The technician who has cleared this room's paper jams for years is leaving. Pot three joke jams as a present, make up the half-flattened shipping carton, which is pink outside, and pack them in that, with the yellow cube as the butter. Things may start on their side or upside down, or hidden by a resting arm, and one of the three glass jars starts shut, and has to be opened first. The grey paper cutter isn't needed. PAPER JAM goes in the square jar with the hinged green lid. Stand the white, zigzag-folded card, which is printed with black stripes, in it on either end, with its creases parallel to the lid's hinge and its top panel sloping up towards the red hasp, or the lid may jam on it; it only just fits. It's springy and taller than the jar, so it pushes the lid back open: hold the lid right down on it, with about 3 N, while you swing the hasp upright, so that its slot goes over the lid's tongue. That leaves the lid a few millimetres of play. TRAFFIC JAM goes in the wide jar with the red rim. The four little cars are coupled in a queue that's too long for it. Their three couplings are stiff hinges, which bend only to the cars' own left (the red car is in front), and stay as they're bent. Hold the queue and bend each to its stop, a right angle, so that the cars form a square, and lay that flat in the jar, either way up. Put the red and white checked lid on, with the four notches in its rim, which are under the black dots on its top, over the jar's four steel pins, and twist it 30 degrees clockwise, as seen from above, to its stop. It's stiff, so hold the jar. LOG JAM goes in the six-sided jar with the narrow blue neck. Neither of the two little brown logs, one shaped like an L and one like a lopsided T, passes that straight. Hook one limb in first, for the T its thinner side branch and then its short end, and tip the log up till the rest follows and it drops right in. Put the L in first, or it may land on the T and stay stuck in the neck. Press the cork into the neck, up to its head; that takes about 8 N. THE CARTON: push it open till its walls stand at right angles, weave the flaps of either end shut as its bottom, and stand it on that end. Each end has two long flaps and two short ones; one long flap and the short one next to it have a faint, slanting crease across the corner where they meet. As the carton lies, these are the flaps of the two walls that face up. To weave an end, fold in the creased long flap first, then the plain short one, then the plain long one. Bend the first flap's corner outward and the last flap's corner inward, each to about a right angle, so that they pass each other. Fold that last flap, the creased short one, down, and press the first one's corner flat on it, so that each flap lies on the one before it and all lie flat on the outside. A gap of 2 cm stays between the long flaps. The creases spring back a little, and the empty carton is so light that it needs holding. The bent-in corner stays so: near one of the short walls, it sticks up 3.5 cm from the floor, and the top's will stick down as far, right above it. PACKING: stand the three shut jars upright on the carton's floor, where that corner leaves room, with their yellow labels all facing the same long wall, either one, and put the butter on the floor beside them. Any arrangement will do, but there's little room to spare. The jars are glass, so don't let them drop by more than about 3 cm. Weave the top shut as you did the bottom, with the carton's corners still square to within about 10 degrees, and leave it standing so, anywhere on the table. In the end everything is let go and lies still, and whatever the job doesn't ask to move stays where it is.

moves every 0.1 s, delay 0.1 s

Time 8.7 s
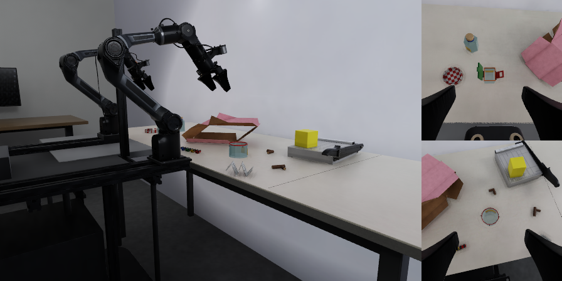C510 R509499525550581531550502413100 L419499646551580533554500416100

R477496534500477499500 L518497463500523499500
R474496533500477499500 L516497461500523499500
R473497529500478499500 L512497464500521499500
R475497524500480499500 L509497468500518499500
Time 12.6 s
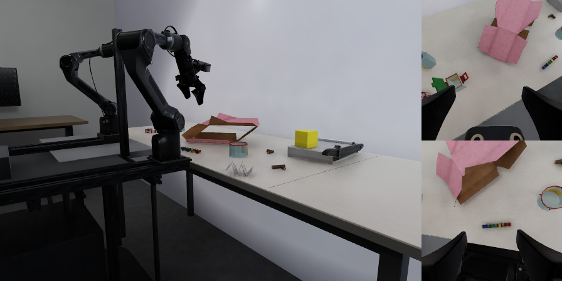C510 R485511547516587546559529425071 L427498626560580509515500401100

R497521507499519515493
R497521506498519515491
R497521506498519514493
R497521506497520514491
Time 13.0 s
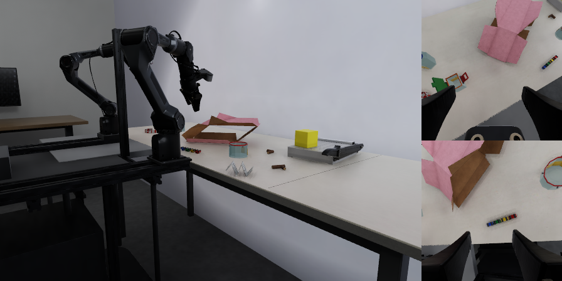C510 R483518549510591541537535414059 L427498626560580509515500401100

R498520506497521513494
R498520505497521513491
R497520505496521513493
R497521505496521513491
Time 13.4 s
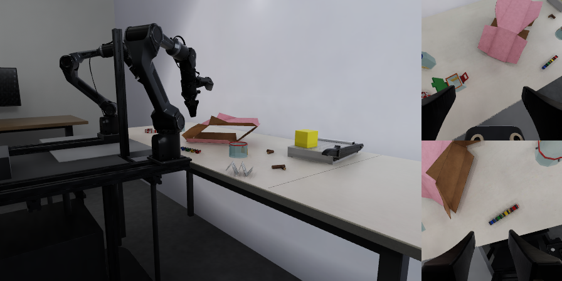C510 R482524550506593536511535407047 L427498626560580509515500401100

R497521505495521512494
R498522504495521512500
R498521504495521512500
R497521504494521511500
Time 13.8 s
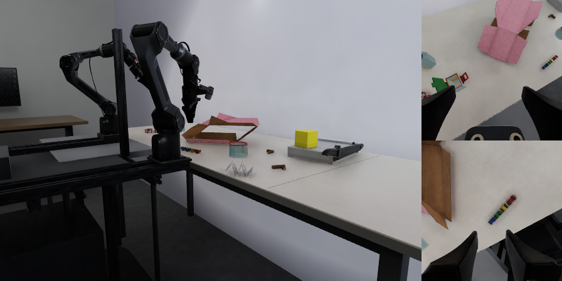C510 R481531551500596529485529405041 L427498626560580509515500401100

R497521504494521511500
R497521504493522511500
R496521504493522510500
R497520504493522509500
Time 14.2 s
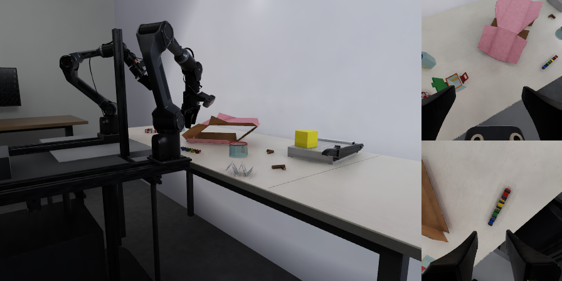C510 R480537553495597523461519410041 L427498626560580509515500401100

R497518503493520508500
R497515502495515507500
R497513502495512506500
R497511501496511505500
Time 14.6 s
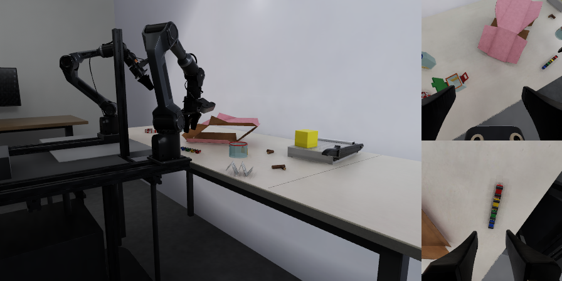C510 R479542554491598518444510418041 L427498626560580509515500401100

R498511501496511504500
R498510501496510504500
R498510500496509504500
R498510500495509504500
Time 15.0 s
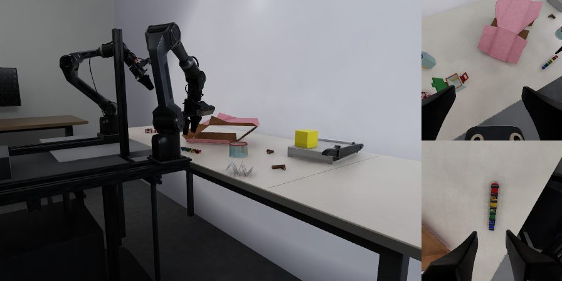C510 R479545554490598515436505424041 L427498626560580509515500401100

R498508500497506503500
R499505500498504502500
R499503500
R500503499
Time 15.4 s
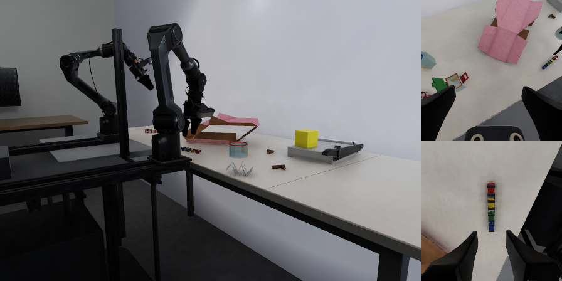C510 R478546554489598515432503427041 L427498626560580509515500401100

R500503499
R500503499
R500502499
R500502499
hold
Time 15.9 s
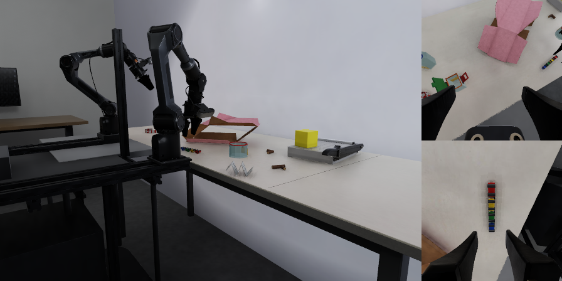C510 R478546554489598514432503427041 L427498626560580509515500401100

hold
hold
hold
hold
hold
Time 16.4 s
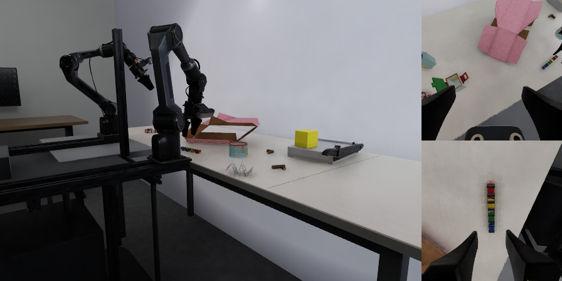C510 R478546554488598514431502428041 L427498626560580509515500401100

hold
R498509501
R497517503
R496524504
R495525505
R495523504
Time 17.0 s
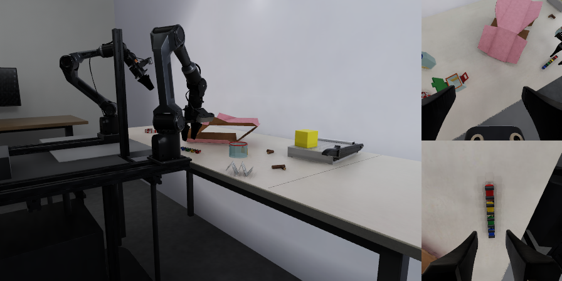C510 R478553555488598513429501429041 L427498626560580509515500401100

R496516503
R497513503
R497512502
R497511502
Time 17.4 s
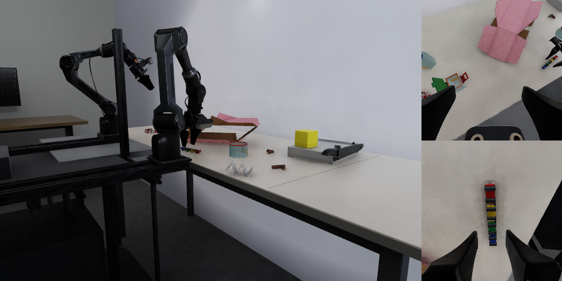C510 R477558556488598514429501429041 L427498626560580509515500401100

R497510501
R497509501
R497509501
R497509501
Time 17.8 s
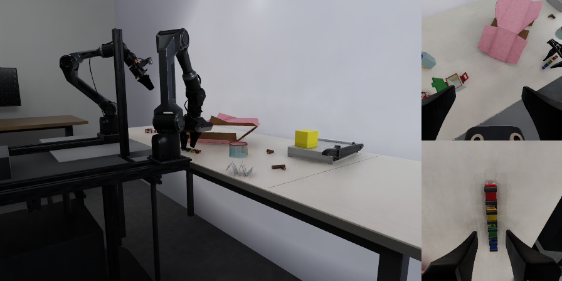C510 R477561557488598514429501429041 L427498626560580509515500401100

R497507500
R498504499
R498502499
R498501499
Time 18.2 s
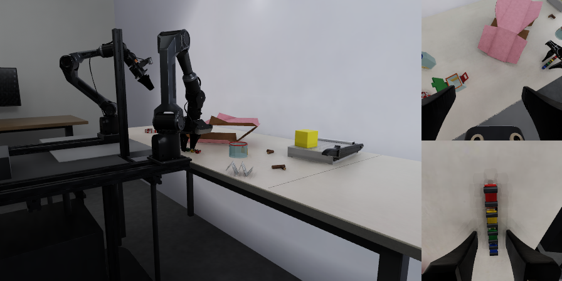C510 R477562557488598514429501429041 L427498626560580509515500401100

R498501499
R498501499
R498501499
hold
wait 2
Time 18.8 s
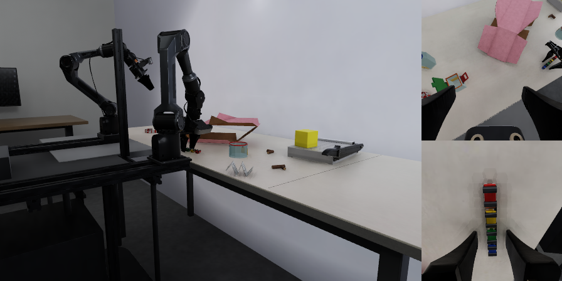C510 R476563556488598514430502428041 L427498626560580509515500401100

hold
hold
R500500500500501500460
R500500500500501500460
R500500500500501500475
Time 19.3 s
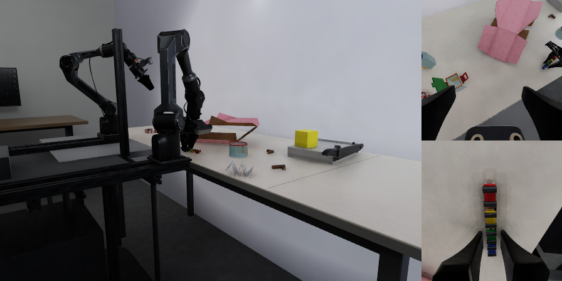C510 R476563556488598514430502428013 L427498626560580509515500401100

R500499500500500500487
R500500500500500500487
R500500500500500500487
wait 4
R500492501501499500490 L505498496499503500491
R499484501502498500490 L510496493498506500491
R497477505506492500490 L520491487496512498477
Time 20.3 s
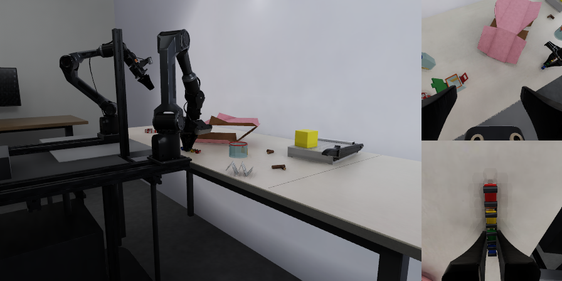C510 R476562556488598514431502428013 L428497625561579507512499401092

R496473509510487501490 L529490482494516498481
R496472512514482500490 L534489479493520495472
R496471513516481500490 L536488479493521493480
R496470513516480499490 L536487480493521491473
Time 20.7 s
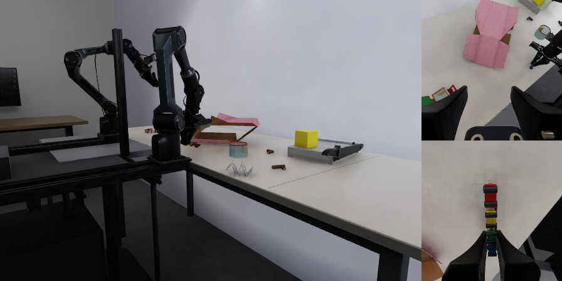C510 R474554559484596524443511418013 L437494619563577488492491401056

R496471512516480498490 L536486480494520489482
R496471512516481497490 L535487481494519487475
R496471513517481497490 L535487482494518487482
R497470513517481496490 L535487483494517486477
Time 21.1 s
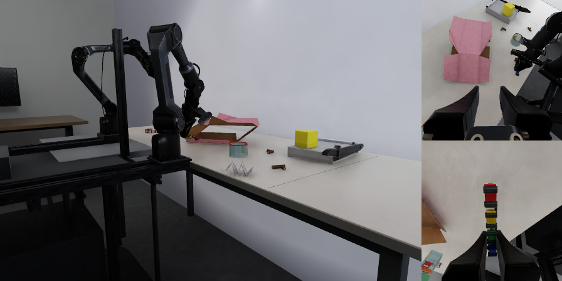C510 R472546562479591536462527411013 L448489612567567468468487406023

R497470513518481495490 L534486483494516485485
R497470513518482494490 L534487484494515484487
R496470513518482494490 L534486484494514483493
R496470512518482493490 L534486484493513482500
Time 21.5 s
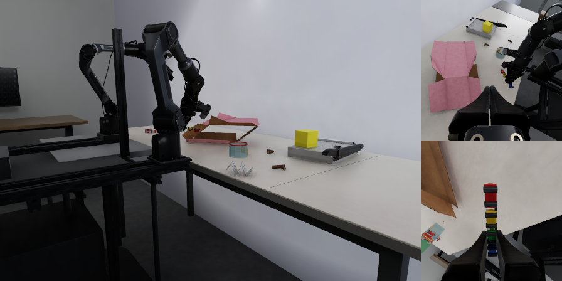C510 R470538566475585547482544412013 L459486606569553451449488415000

R496470512518482493490 L534486484493512481500
R497470513518483492490 L532486484494511481500
R497469513519483491490 L530487484494510482500
R497469512519483491490 L524491486495507486500
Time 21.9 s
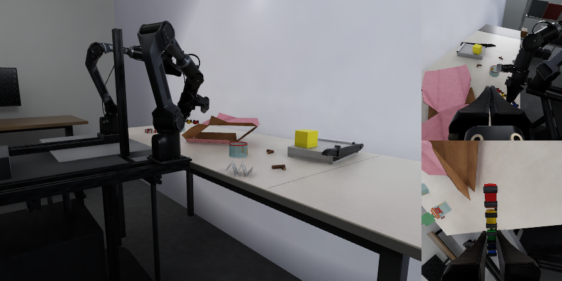C510 R468531569471577557503560420013 L469481601571535438436494423000

R497469512519483490490 L520493488496505489500
R496469512519484490490 L512496493498503494500
R496469512519484489490 L507499496499501497500
R496469512519485489490 L504501497
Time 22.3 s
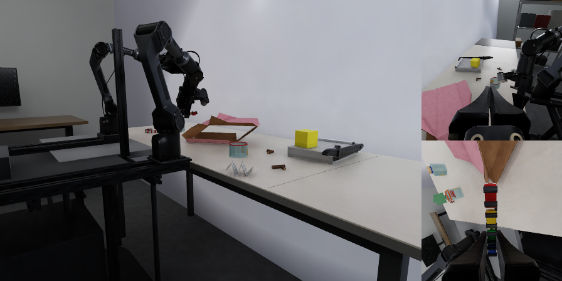C510 R466524572467569565522572435013 L474478599572526435433500426000

R497469511520485488490 L503503497
R497468511520485488490 L503503498
R496468511520485488490 L502503498
R496468511520486487490 L502503498
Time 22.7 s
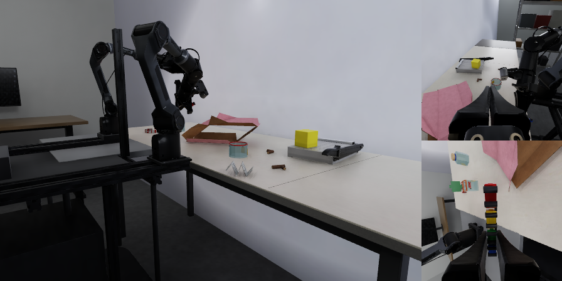C510 R465516575463560571540579454013 L474478599572526435433500426000

R496468511520486487490 L502503498
R496468510521487487490 L502504498
R496467510521487486490 L502504498
R496467510521487486490 L502503498
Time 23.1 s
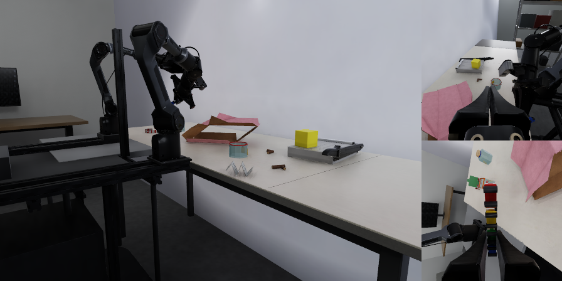C510 R463509578459550576556580477013 L474478599572526435433500426000

R495467510521488486490 L502504498
R495467510522489485490 L502504498
R495467509522489485490 L502504498
R495466509522489485490 L502504498
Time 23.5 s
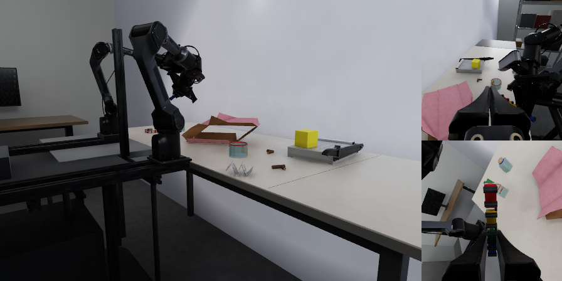C510 R462502581456540580568573500013 L474478599572526435433501426000

R494468508520490487490 L502504498
R495473506516492489490 L502504498
R496476505514494491490 L501503499
R496479505512494492490 L500502500
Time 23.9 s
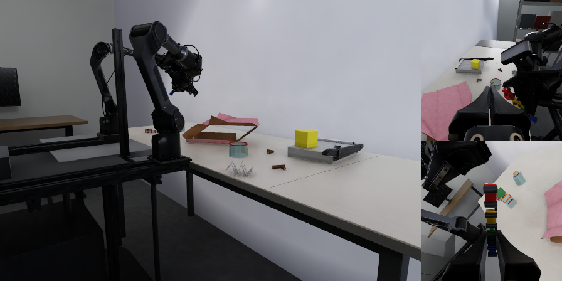C510 R461496583454533583576563517013 L475478598572526435433500426000

R496479504512495493490 L500502500
R496480504511495493490 L500502500
R497483503509496495490 L500502499
R497483503509496495490 L500502500
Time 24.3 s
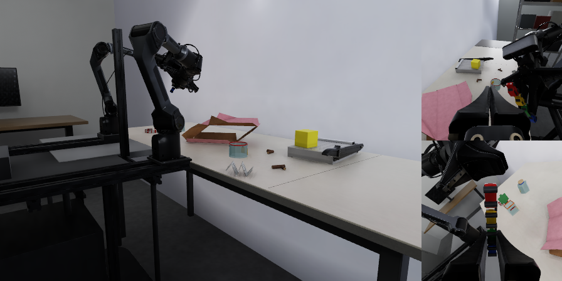C510 R461493584453528584579556525013 L475478598572526435433500426000

R496483503509496495490 L500502500
R496485503508496496490 L500502500
R497488502506497497490 L500502500
R497490502504498499490 L500502500
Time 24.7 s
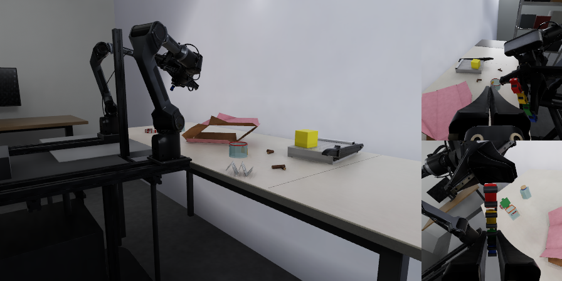C510 R460491585452525584580551530013 L475478598572526435433500426000

R498491501503498499490
R498491501503498499490
R499491501503498499490
R498492501503498499490
R498492501503498499490
R498492501503498499490
R498492501503499500490
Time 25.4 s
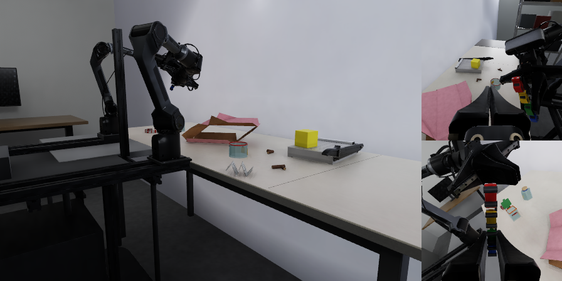C510 R460490585452525584580551531013 L475479598572526435433499426000

R498492501
R499492501
R499493501
R499493501
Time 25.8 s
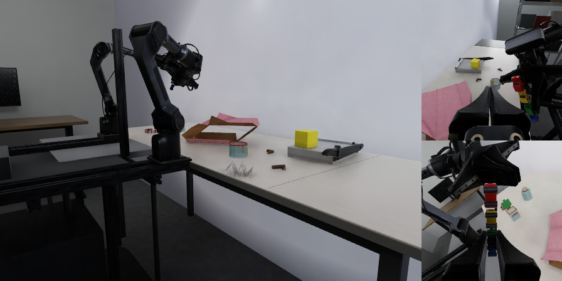C510 R460490585452525584580551531013 L475479598572526435433499426000

R499493501
R499494501
R499494501
R498494501
R498494501
R499494501
R499494501
R499494501
R499491501503498499490 L503499492
R498488501503497498490 L507498485
R498488501503497498490 L507496480
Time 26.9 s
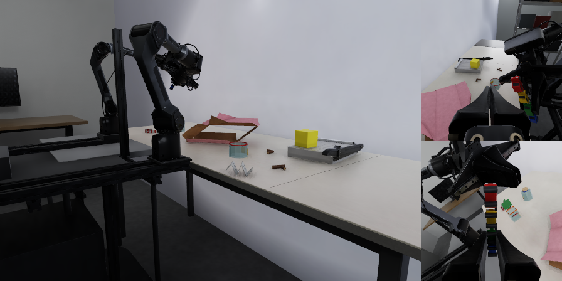C510 R460489585452524584580551532013 L475479596571526434432499427000

R498490501503497499490 L505493481499499500500
R498496500501498500490 L498486486
R499500500500500500490 L491481491
L485476494
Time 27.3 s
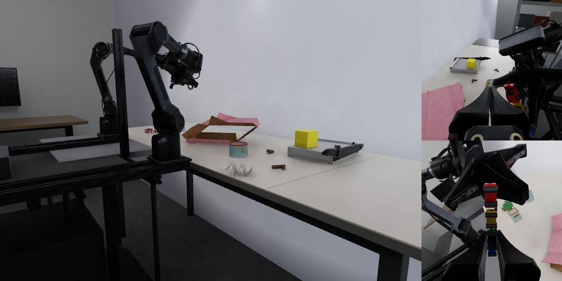C510 R459489585451524584580550533013 L475478590571526434433496426000

L482475494
R500497500 L481478493
R501497500 L478479490
R502497500 L474482486501502498500
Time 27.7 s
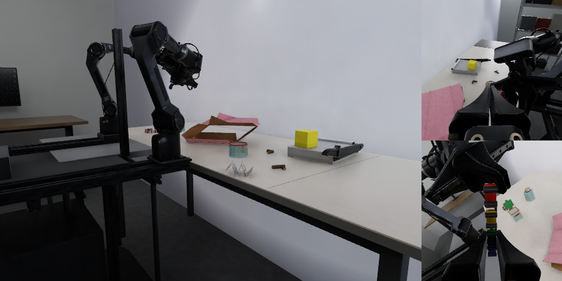C510 R458489585450524583579551534014 L471473590573526437436497424000

R503497500 L471485482501503498500
R504497501 L470492483501503499500
R503497500 L473498487
R502497500 L475503489
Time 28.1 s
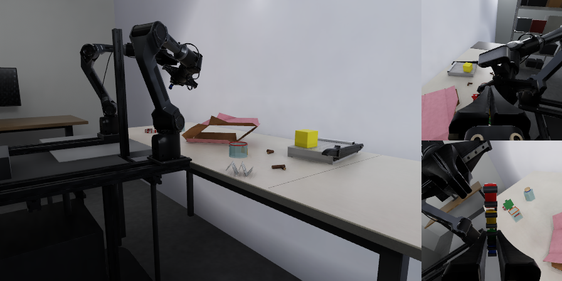C510 R459489585450524583580551533014 L462470584571525434432497426000

R502497500 L477506490
R502497500 L479508492
R502497500 L480509492
R502497500 L482511493
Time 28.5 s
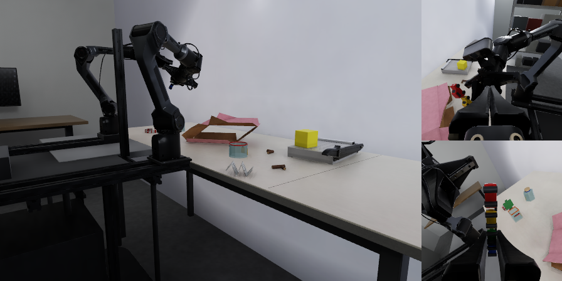C510 R459489585450524583580551533014 L455473580570526433432497427000

R501497500 L484512493501499499500
R501497500 L488516496
R501497500 L492518497
R501497500 L499516499
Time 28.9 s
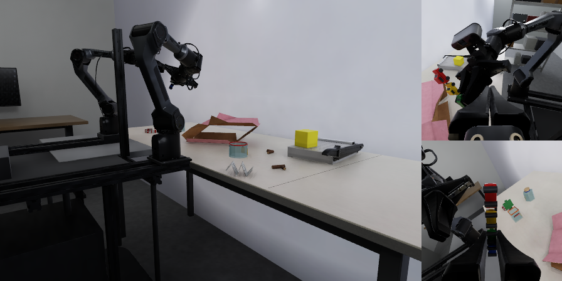C510 R459489585450524583580551533014 L450480578569527433432495427000

R501497500 L504513501501499497500
R501497500 L507508503501499497500
R501497500 L510506504
R500497500 L508503505
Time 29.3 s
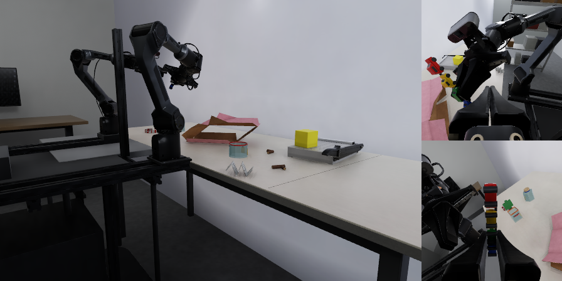C510 R459489585451524584580551532014 L451483577570525433431497427000

R500498500 L506502504
R500498500 L503501504
R499498500 L502500503
R499498500 L496496500
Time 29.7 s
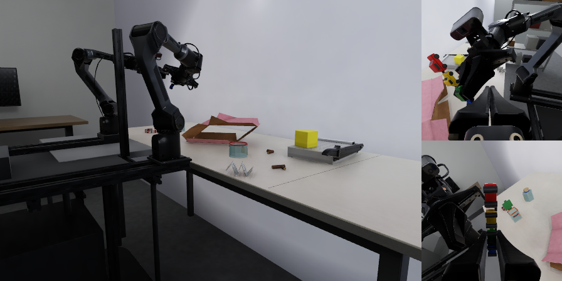C510 R459489585451524584580551532014 L452484578570526434432497427000

R499498500 L490493498
R499498500 L487493505
R499498500 L485494512
R499498500 L490501518
R499498500 L493507519
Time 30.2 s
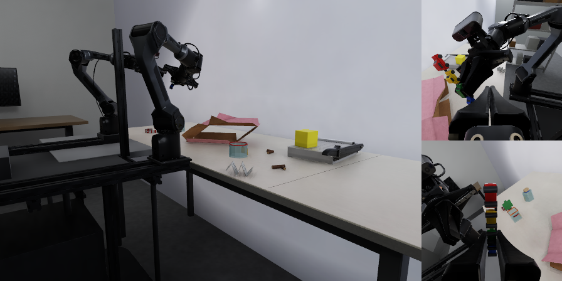C510 R459489585451524584580551532014 L449483581572526435434496425000

L504517516
L515522513501502498500
L517518509501501497500
L521521509
